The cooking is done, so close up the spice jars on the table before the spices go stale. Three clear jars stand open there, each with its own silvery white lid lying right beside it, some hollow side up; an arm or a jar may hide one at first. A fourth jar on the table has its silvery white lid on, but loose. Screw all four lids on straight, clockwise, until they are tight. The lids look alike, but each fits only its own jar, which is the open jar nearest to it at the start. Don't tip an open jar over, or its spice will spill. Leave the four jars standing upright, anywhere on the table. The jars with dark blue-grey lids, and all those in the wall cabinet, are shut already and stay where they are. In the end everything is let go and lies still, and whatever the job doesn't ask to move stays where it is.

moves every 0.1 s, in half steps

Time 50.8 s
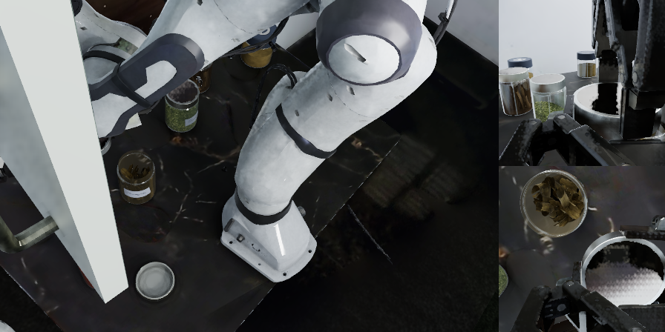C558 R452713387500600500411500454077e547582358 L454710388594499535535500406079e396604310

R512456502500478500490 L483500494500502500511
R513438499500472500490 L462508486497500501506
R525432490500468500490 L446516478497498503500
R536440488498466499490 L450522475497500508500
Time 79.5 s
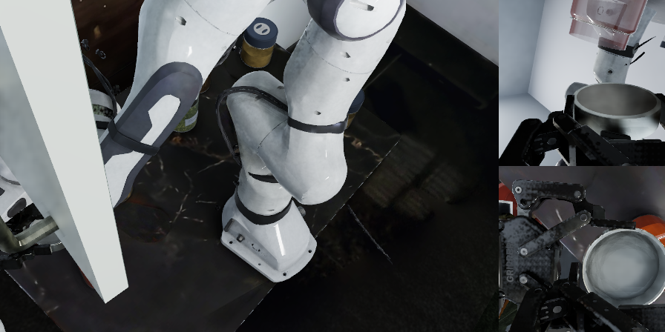C558 R442713337499599488598504519085e537582373 L445711337600499509492529595077e384599291

R501454515500500500505
R523440525
R539444527
R532470516
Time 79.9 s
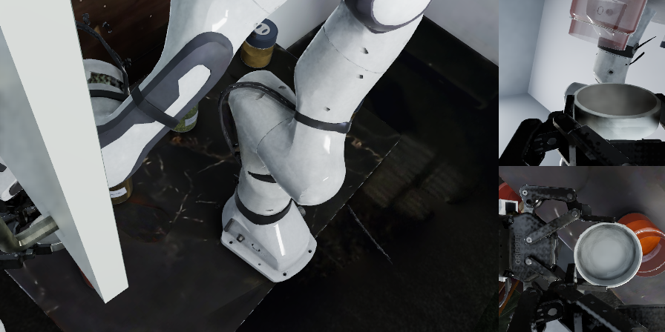C558 R446702340499599487598504519088e548583379 L445711338600500509492529595077e384599292

R533480514 L500502500454500498490
R540482513505500498500 L500502500407500493490
R536482507507500498500 L499498502396500492490e508496503
R516492502509500499500 L497496501395500489490
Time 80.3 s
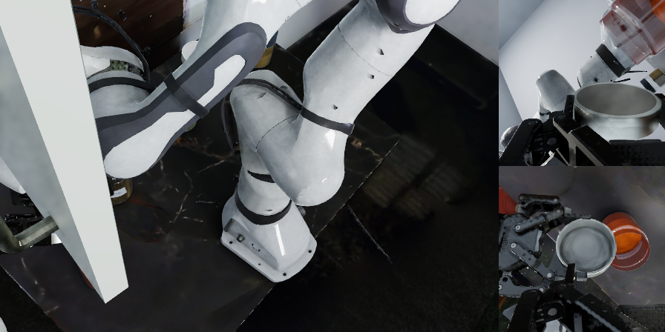C558 R452697341499599490598503519088e557585382 L446711338600500509495581558077e386599293

R501508498509500499500 L496496500393500490490
R499506497509500499500 L498498499393500490490
R503500497506500500500 L499496502396500492490
R504500501 L499496502438500494490
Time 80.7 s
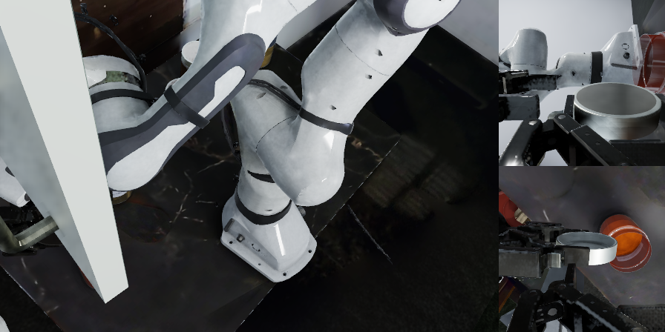C558 R451698339499600494598502520088e555584380 L446711338600500509501599490077e387598294

R504502501505500498500 L498496499436500494490
R503502499507500498500 L498498499405500491490
R503504497509500499500 L497498501395500491490
R503504499507500498500 L499498502393500490490
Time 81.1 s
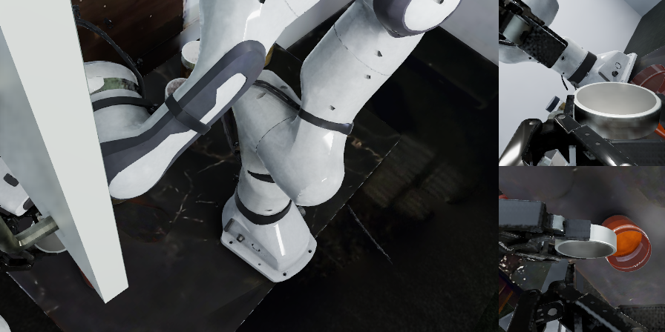C558 R452698338499600498598501520088e554584379 L446712337600500509507570429077e389598295

R504502501507500498500 L497496501397500490490
L498496499438500494490
R482512502 L497496501438500494490
R463526503 L500496500405500491490
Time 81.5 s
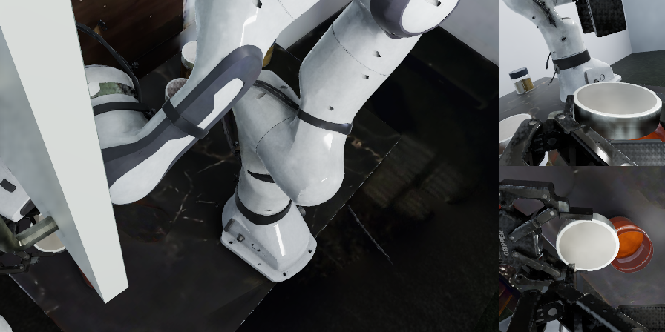C558 R449699338499600500598501519088e551583377 L445712337600500510510515402077e390598296

R452540502 L499498502443500494490
R463540497 L499498502487502500490
R477526498
R490524503
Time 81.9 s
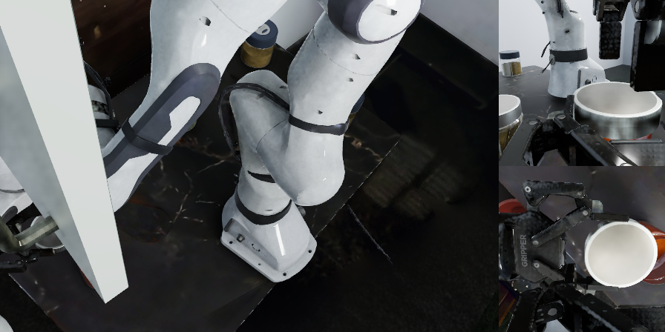C558 R442706337500600500598500519088e540581371 L446712338600500509509500400077e391598296

R500526504
R503528503
R504522501
R503516503
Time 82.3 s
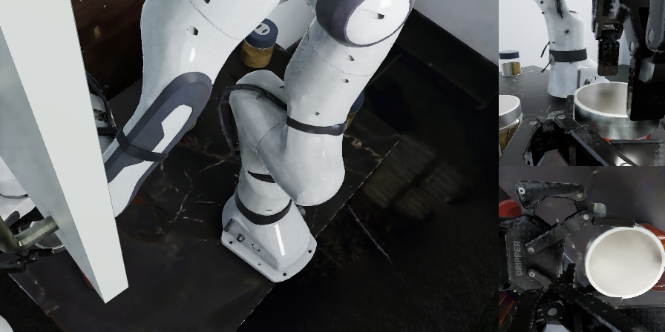C558 R442710337500600500598500519088e537581370 L445711338600500509509500400076e391597296

R503516503
R503518503
R503514503
R503512503
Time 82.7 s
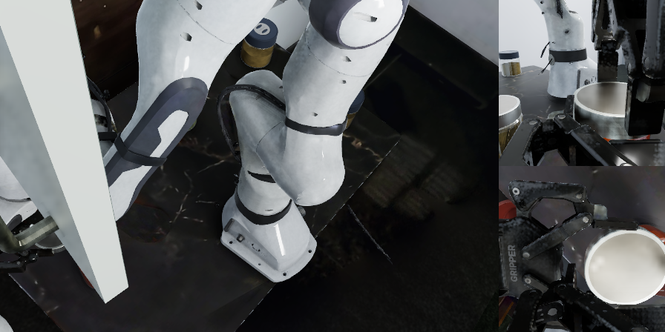C558 R442713337500600500598500519088e535581369 L445711337600500509509500400076e391597296

R503510503
R504510501
R504506501
R503502503
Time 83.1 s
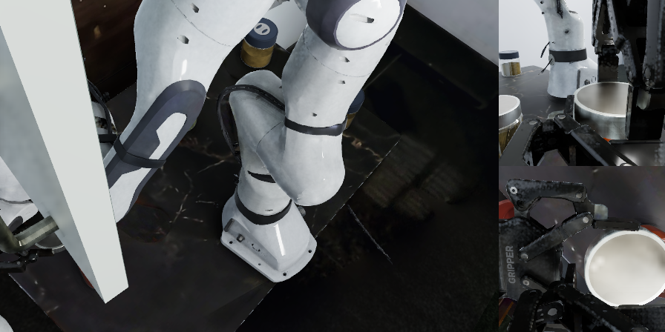C558 R442714337500600500598500520088e535581368 L445711337600500509509500400076e391597296

R503502503
R503502503
R503502503
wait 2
R500500500500500500460
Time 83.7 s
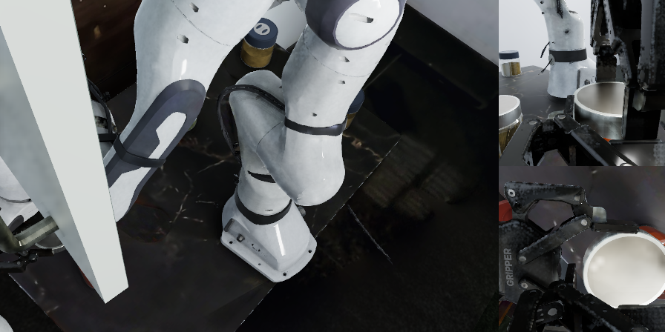C558 R442714337500600500598500520086e535581369 L445711337600500509509500400076e391597296

R500500500500500500460
R500500500500500500460
R498500499500500500460
R498500499500500500460
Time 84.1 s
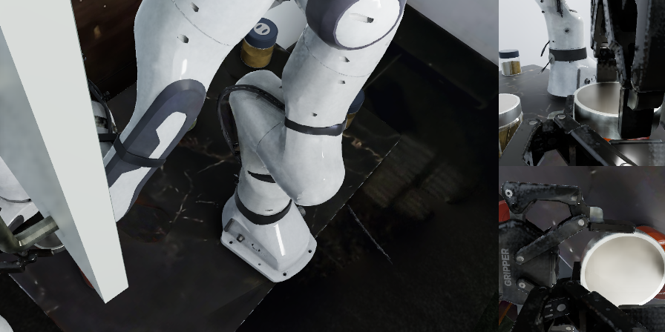C558 R443714338500600500598500520077e535581369 L445712337600500509509500400076e391597296

R498500499500500500460
hold
R511492498 L502498501500500500514
R525482496 L502498501500498500512
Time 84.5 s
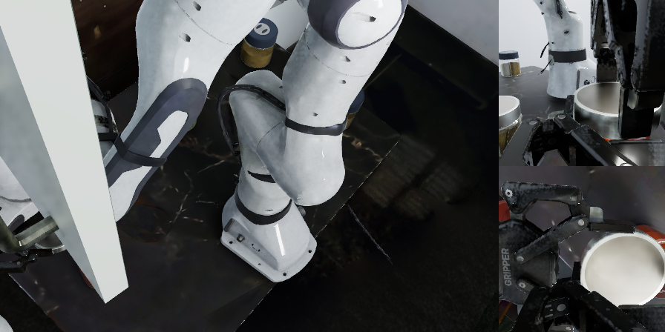C558 R444713337500600500598500520077e536581369 L446711337600499509509500400079e391597296

R552482487 L483500500500498500512
R569490481 L462506499501498503507
R552498485 L465506496
R542514490 L462518492499498504500
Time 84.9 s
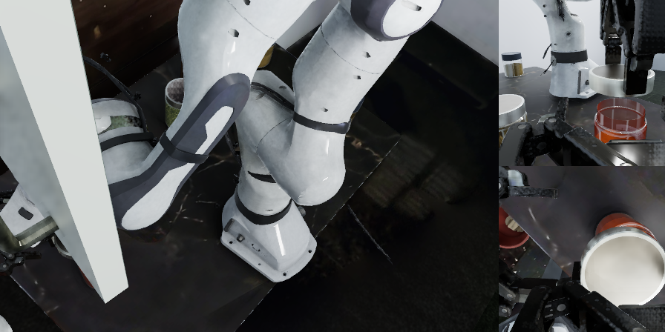C558 R455712334500600500598500520077e546582374 L441711337600500510510500400088e390597295

R545528489 L457532488497496508500
R536528490 L480550484496490516500
R514514497 L517562483497486520500
R497506501 L545566482496486522500
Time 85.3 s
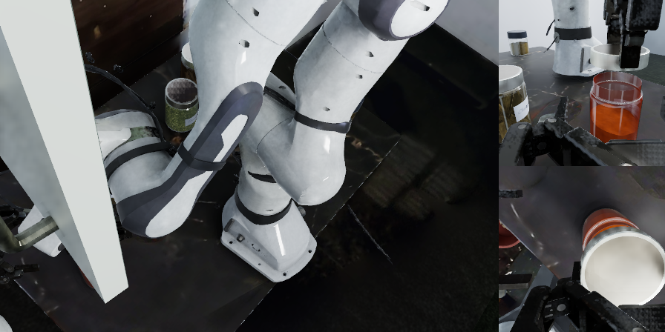C558 R460716333500600500598500520077e547582374 L441720334598510516517499401088e389598295

R500512500 L537562486497488520500
R502514501 L525554490498488518500
R503508499 L518542492497490514500
R501504498 L515536493498492512500
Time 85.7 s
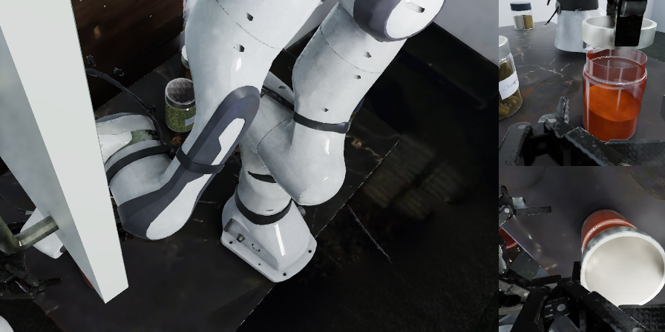C558 R461718333500600500598500520077e546582373 L447729332595520523524499403088e391597296

R500504500 L510532495498494510500
R500506500 L511530493498494510500
R500506500 L509526493499496508500
R500504500 L506522496500496506500
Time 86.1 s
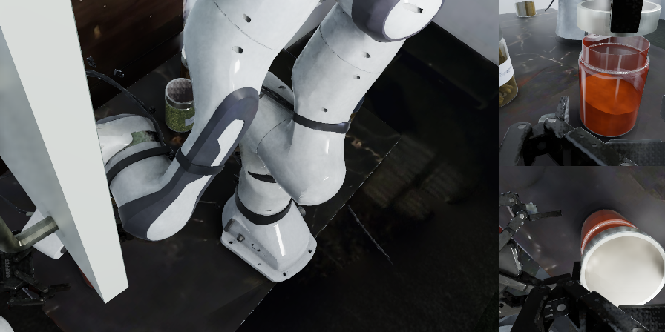C558 R461719333500600500598500520077e545582373 L449734331593525526527499404088e392598297

L501516498
L501516498500498504500
R500502500 L501518496500498506500
R500504500 L503518497498498506500
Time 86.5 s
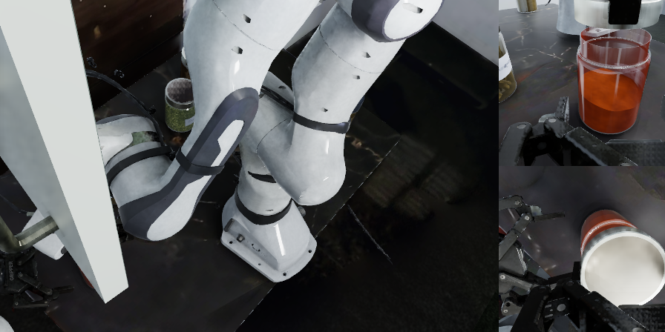C558 R461719333500600500598500520077e545582373 L450735330592527528529500404088e391598298

R500506500 L504516495498498506500
R500506500 L501516498500498506500
L501512496
L498508499
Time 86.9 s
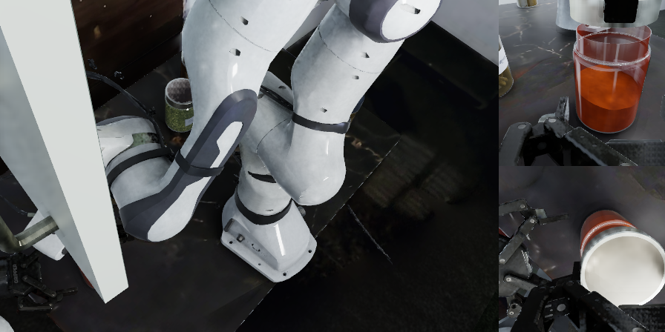C558 R461720333500600500598500520077e545582373 L452737330591529528530500404088e392598299

L494508500
L494508500
L494506498
L496506499
L496506499
L496506499
L496506499
L496506499
L496506499
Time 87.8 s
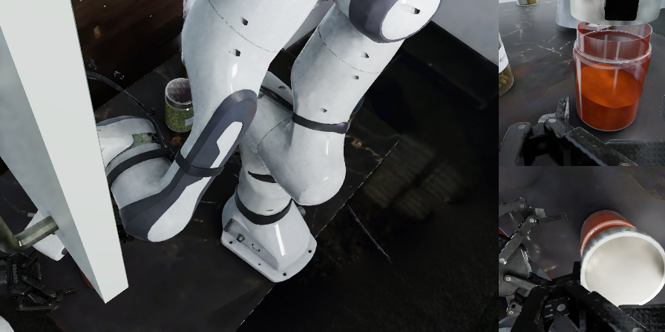C558 R461720333500600500598500520077e545582373 L451738330591530528530500404088e392598299

L498504499
hold
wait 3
R499512497 L513506505
R500526496 L531512509
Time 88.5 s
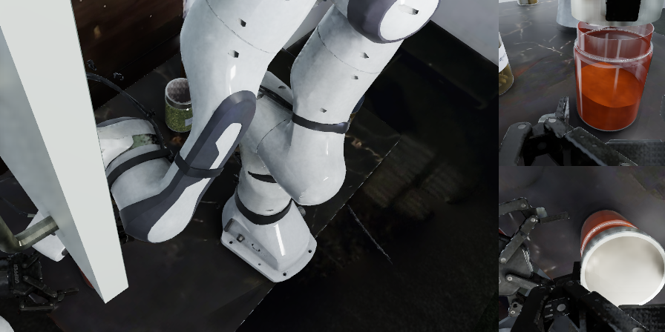C558 R461721333500600501598500520077e544582372 L453738330591530529530500405088e392599300

R499526497 L545516512
R498516499 L540516513
R500506500 L530512511
R500506500 L523508508
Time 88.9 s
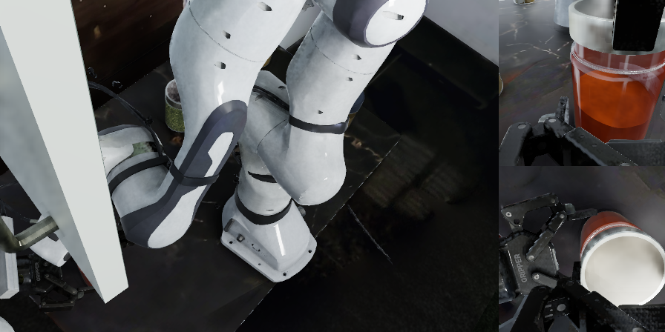C558 R461724332500600501598500520077e540581370 L460741332591530529530500405088e392602305

R500506500 L519506507
L517506506
R500502500 L515506506
R500504500 L514506503
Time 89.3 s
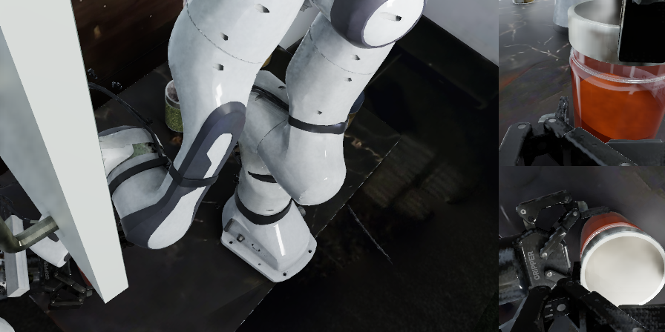C558 R461725332500600501598500520077e539581369 L464742333591530529530500405088e392603307

R500504500 L511506504
R500504500 L511504504
R502504501 L511504504
R502504501 L508504501
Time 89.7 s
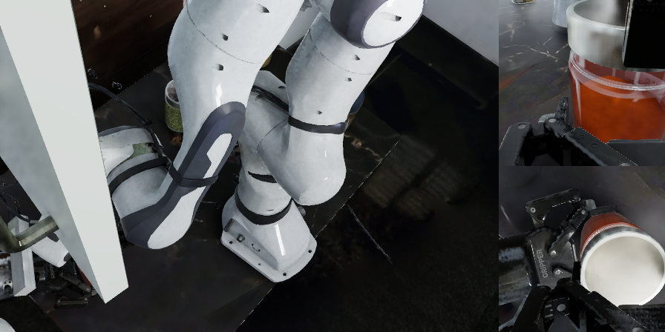C558 R461725332500600501598500520077e539581369 L466743334591530529530500405088e392604308

R502504501
R502504501
R502504501
R502504501
R502504501
R502504501
R502504501
R502504501 L500500500500500500460
